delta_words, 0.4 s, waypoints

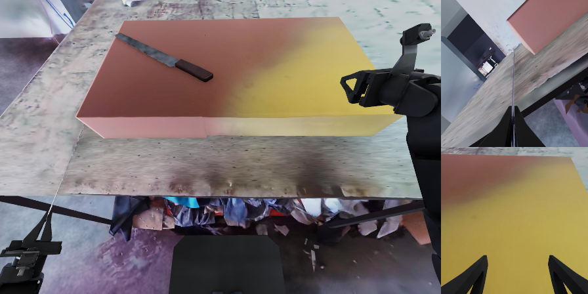R 326 289 353, -13 46 88, 99 1 14, 63. L -453 487 83, 4 -12 99, 76 65 5, 2. Base. Camera 503, -1 86 50, 100 1 0

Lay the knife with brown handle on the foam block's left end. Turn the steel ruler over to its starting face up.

R right 0 tipaway 0 open 1 L left 10 up 8 near 14 tipright 16 close 2 B500500500
